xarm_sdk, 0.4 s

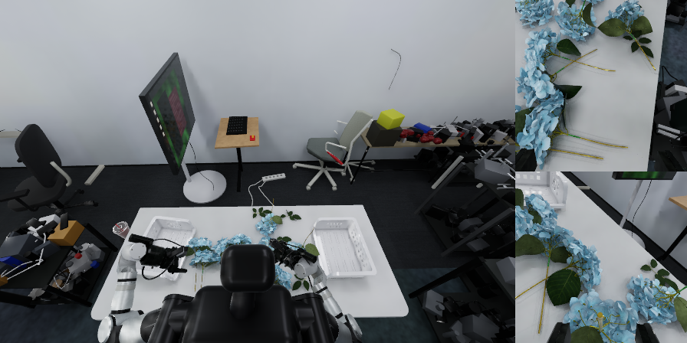R 387 -122 242, 62 66 -43, 78 -57 25, 49. L 280 322 326, 11 -68 -73, -96 -27 10, 88. Camera -121 -58 1366, 70 1 -71, 0 -100 -1
right.set_servo_cartesian([386.8, -122.2, 242.0, 149.9, -60.1, 80.8])
right.set_gripper_position(475)
left.set_servo_cartesian([280.5, 321.6, 325.6, 172.4, -42.7, -69.3])
left.set_gripper_position(850)

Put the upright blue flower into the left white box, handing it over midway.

right.set_servo_cartesian([401.6, -104.0, 229.5, 149.5, -60.4, 81.4])
right.set_gripper_position(481)
